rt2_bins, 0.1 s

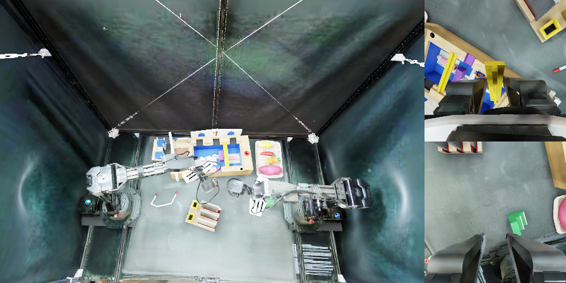R -4 -178 259, 1 -1 -100, 95 -30 1, 24. L 141 53 190, 10 -20 -97, -56 80 -23, 21. Camera -198 29 1249, 43 -2 -90, 2 -100 3

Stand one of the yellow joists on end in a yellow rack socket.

0 128 128 128 128 128 128 159 121 130 128 121 138 135 254
